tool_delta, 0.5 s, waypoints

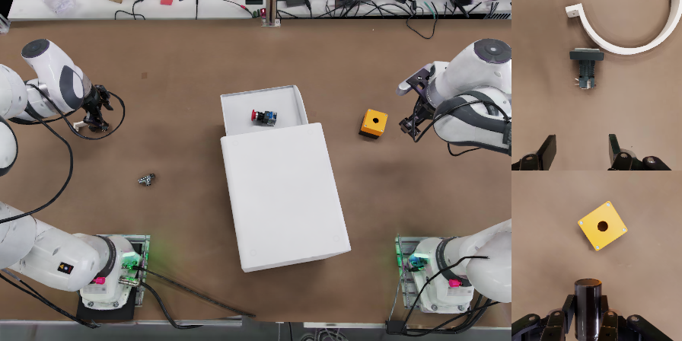R 455 848 424, 0 100 2, 81 -1 59, 30. L -538 949 523, 2 100 0, 12 0 99, 56. Camera 1056, -2 95 32, 100 2 0

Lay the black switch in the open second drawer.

R501497502502498499470 L504508494500502502499
